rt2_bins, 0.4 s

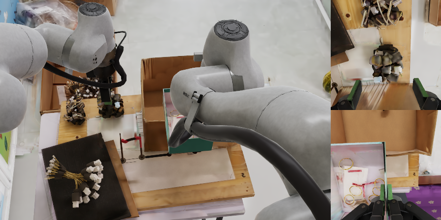R 425 -170 246, 9 4 -99, 9 -100 -4, 2. L 610 124 117, 0 0 -100, 100 5 0, 85. Camera -183 -49 1120, 58 -1 -81, -1 -100 0

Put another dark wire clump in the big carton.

0 156 136 127 128 128 184 250 128 128 128 128 128 128 0
